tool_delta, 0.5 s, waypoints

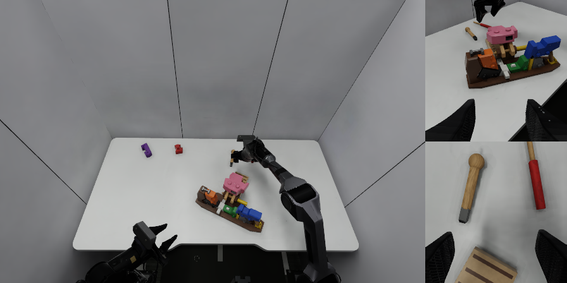R 172 871 613, -4 91 41, 100 2 7, 70. L -126 750 225, 62 44 65, 73 0 -69, 43. Camera 970, 2 77 63, 100 -2 0

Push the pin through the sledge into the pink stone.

R546560558502511483499 L500500500500500500501
